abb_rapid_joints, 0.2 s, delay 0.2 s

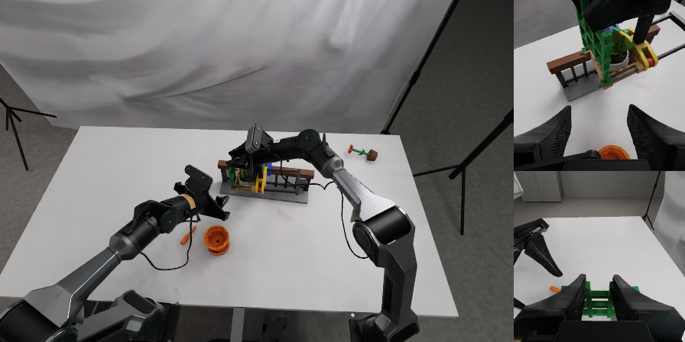R joints 13 119 -104 66 55 -84, 379 109 281, 8 91 -42, 100 -7 2, 28. L joints -23 67 -42 -11 23 13, 291 148 228, 65 -38 -66, -50 -87 1, 59. Camera -98 10 910, 57 4 -82, 6 -100 0
T_ROB_R: MoveAbsJ [13.2,118.7,-104.0,66.2,54.6,-84.4], vmax, fine, tool0;
T_ROB_R: g_MoveTo 28.3;
T_ROB_L: MoveAbsJ [-23.4,67.3,-41.7,-10.6,22.6,12.9], vmax, fine, tool0;
T_ROB_L: g_MoveTo 59.3;

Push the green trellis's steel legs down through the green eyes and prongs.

T_ROB_R: MoveAbsJ [13.1,118.8,-100.9,68.6,53.1,-88.1], vmax, fine, tool0;
T_ROB_R: g_MoveTo 14.7;
T_ROB_L: g_MoveTo 60.2;
